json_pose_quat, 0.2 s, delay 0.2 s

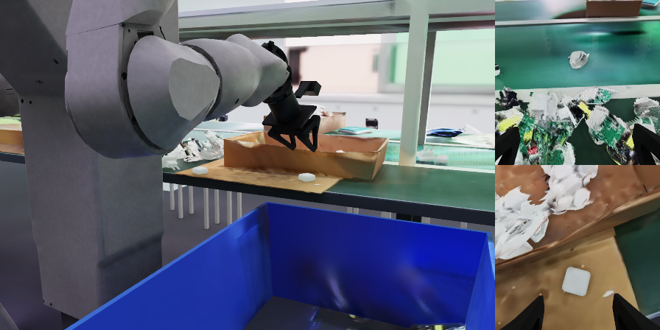R 352 -248 85, 59 -13 -80, -22 -97 -1, 53. L 450 264 161, 94 5 -34, 4 -100 -3, 89. Camera -496 -616 231, 84 50 -20, 51 -86 0
{"right": {"position": [0.352, -0.248, 0.085], "rotation": [0.032, 0.942, -0.108, 0.317], "gripper": 0.053}, "left": {"position": [0.450, 0.264, 0.161], "rotation": [0.023, -0.818, -0.010, -0.574], "gripper": 0.089}}

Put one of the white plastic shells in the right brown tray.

{"right": {"position": [0.355, -0.250, 0.075], "rotation": [0.035, 0.939, -0.107, 0.326], "gripper": 0.052}, "left": {"position": [0.451, 0.266, 0.163]}}
